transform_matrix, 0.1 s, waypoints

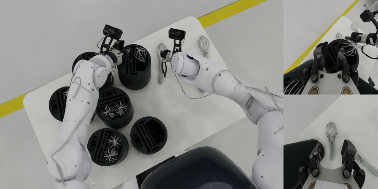R 570 -266 103, 57 -4 -82, -45 -85 -27, 67. L 627 -81 235, 40 -69 -61, -76 -62 20, 21. Camera 225 34 1227, 19 -9 -98, -42 -91 0
right matrix: 0.683 -0.454 0.572 0.570 -0.527 -0.849 -0.044 -0.266 0.505 -0.271 -0.819 0.103; gripper: 0.067
left matrix: 0.517 -0.759 0.396 0.627 -0.381 -0.618 -0.687 -0.081 0.766 0.205 -0.609 0.235; gripper: 0.021

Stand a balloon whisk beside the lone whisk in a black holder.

right matrix: 0.679 -0.455 0.576 0.582 -0.529 -0.847 -0.046 -0.268 0.510 -0.273 -0.816 0.093; gripper: 0.068
left matrix: 0.521 -0.758 0.393 0.626 -0.386 -0.620 -0.684 -0.081 0.761 0.205 -0.615 0.232
